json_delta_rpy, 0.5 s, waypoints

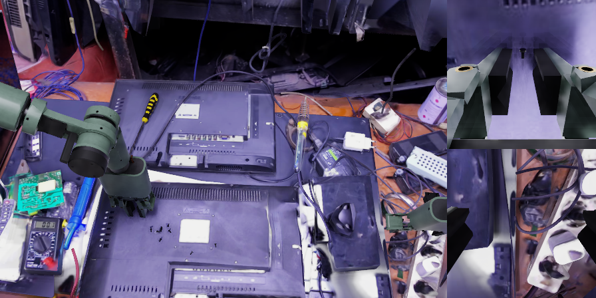R 400 -456 123, 24 1 -97, -2 -100 -1, 75. L 426 147 93, 0 0 -100, -4 -100 0, 16. Camera 11 -75 967, 56 3 -83, 6 -100 0

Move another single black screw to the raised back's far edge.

{"right": {"position": {"x": 1.0, "y": -3.0, "z": 1.0}}, "left": {"position": {"x": -0.6, "y": -0.5, "z": 12.7}, "rotation": {"roll": 0.0, "pitch": 0.0, "yaw": 0.1}, "grip": 0.27}}
